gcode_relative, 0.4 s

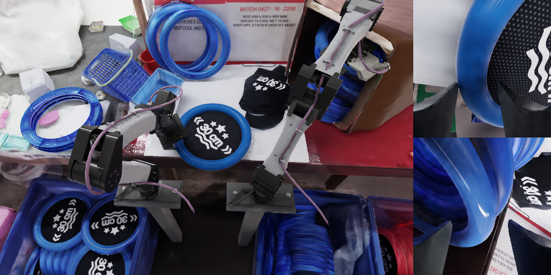R 405 -425 268, 29 -25 -92, -49 79 -37, 69. L 181 105 39, 32 -15 -94, 41 -87 28, 49. Camera -313 -55 872, 53 6 -84, 5 -100 -4

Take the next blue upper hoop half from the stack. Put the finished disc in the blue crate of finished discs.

T1 G91 G1 X1.3 Y0.5 Z-12.1 A0.4 B0.1 C-0.3 S68.7
T2 G91 G1 X-5.7 Y-2.9 Z-5.4 A0.2 B-0.1 C2.4 S50.2
